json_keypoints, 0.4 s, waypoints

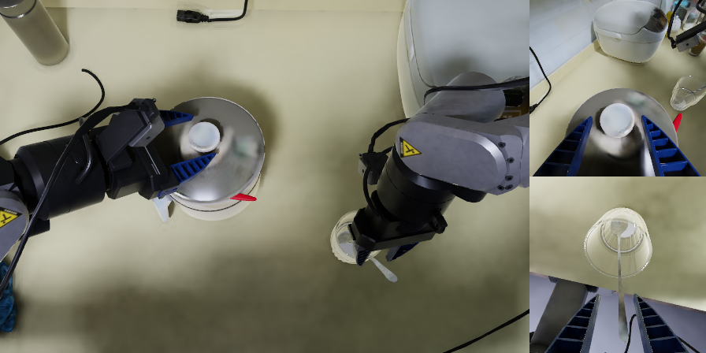R 272 -183 153, -32 7 -94, 19 -97 -14, 43. L 429 86 244, 44 -76 -47, -87 -50 -1, 62. Camera 167 3 874, 31 -2 -95, -1 -100 2
{"right": {"points": [311.2, -191.1, 266.7, 266.5, -152.1, 157.7, 278.3, -213.3, 149.1]}, "left": {"points": [375.5, 177.7, 300.2, 393.3, 65.6, 243.5, 464.6, 106.9, 244.0]}}

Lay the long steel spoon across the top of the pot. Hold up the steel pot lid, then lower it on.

{"right": {"points": [307.5, -195.2, 249.1, 263.8, -161.7, 139.4, 273.5, -212.1, 132.4]}, "left": {"points": [382.4, 164.4, 285.4, 400.3, 52.1, 229.1, 471.6, 93.6, 229.5]}}
